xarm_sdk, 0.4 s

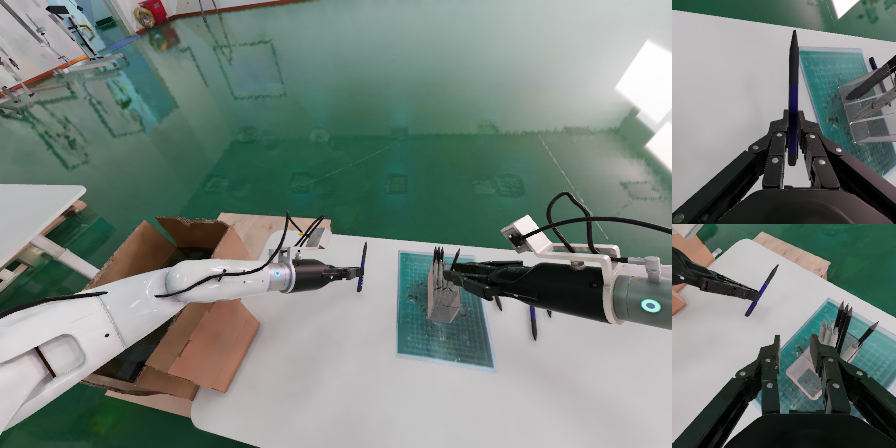R 529 -89 208, 39 68 -62, 73 -64 -24, 32. L 560 128 87, 54 -52 -66, -21 -84 49, 9. Camera 215 21 707, 61 26 -75, 25 -96 -12
right.set_servo_cartesian([528.7, -89.4, 207.7, -159.1, -48.6, 33.0])
right.set_gripper_position(284)
left.set_servo_cartesian([559.5, 127.7, 86.7, 143.2, -34.5, 8.8])
left.set_gripper_position(85)

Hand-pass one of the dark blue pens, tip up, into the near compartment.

right.set_servo_cartesian([527.4, -72.3, 216.3, -154.5, -48.0, 29.2])
right.set_gripper_position(288)
left.set_servo_cartesian([548.7, 92.9, 99.1, 136.6, -42.0, 10.8])
left.set_gripper_position(0)
